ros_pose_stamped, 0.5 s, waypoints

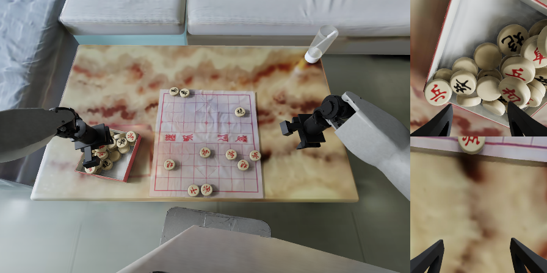R 468 -225 139, -8 13 -99, 97 23 -4, 67. L 353 470 116, 7 -7 -99, -39 91 -9, 55. Base. Head 8 68. Camera 154 66 822, 37 5 -93, 15 -99 0
right_pose: {position: {x: 0.4682, y: -0.2252, z: 0.1393}, orientation: {x: -0.619, y: -0.782, z: -0.029, w: 0.071}}
right_gripper: {position: 0.0672}
left_pose: {position: {x: 0.3527, y: 0.4700, z: 0.1160}, orientation: {x: -0.202, y: 0.978, z: -0.042, w: 0.028}}
left_gripper: {position: 0.0548}
base: {forward: 0.0000, left: 0.0000, turn_left: 0.000}
head: {pan: 0.139, tilt: 1.192}

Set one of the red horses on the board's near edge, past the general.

right_pose: {position: {x: 0.4682, y: -0.2252, z: 0.1393}, orientation: {x: -0.618, y: -0.782, z: -0.029, w: 0.071}}
right_gripper: {position: 0.0680}
left_pose: {position: {x: 0.2609, y: 0.5338, z: 0.1091}, orientation: {x: -0.118, y: 0.991, z: -0.052, w: 0.045}}
